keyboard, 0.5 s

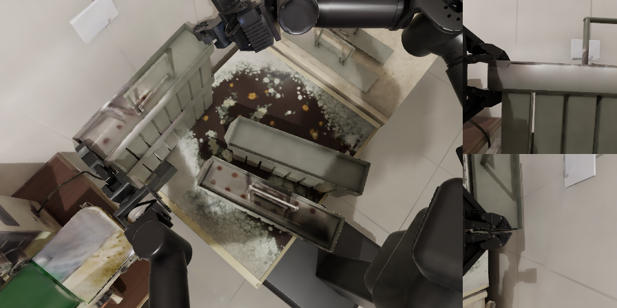R -88 697 540, -55 69 48, 66 0 75, 4. L -362 722 207, -71 0 70, 2 100 1, 42. Camera 1065, 0 96 27, 100 0 0

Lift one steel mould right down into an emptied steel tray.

R> f10 x4 L> f10 x42
